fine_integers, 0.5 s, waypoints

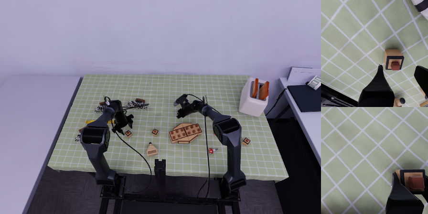R 449 -74 29, 36 36 -86, 70 -72 -1, 31. L 296 262 61, -12 -13 -98, 73 -69 0, 53. Camera -195 18 1016, 57 4 -82, 3 -100 -2
44938,-7404,2900,-26344,-10660,-7164,3064,29644,26235,6109,28089,12139,-2437,5302

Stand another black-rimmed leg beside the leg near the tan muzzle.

45192,-7096,2903,-26396,-10739,-7349,0,29626,26289,6113,28098,12149,-2473,5382
